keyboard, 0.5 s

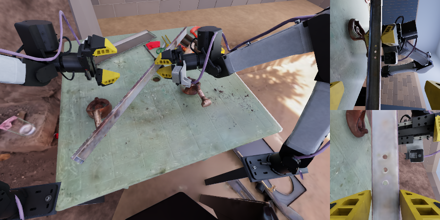R -4 337 397, -98 19 -7, -19 -97 13, 32. L -144 299 355, 98 13 18, 13 -99 -1, 94. Camera 481, 5 85 53, 100 -6 0

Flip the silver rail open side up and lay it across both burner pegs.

R> a7 r2 w12 i2 q2 j4 x32 L> d13 f2 w5 k2 e1 l5
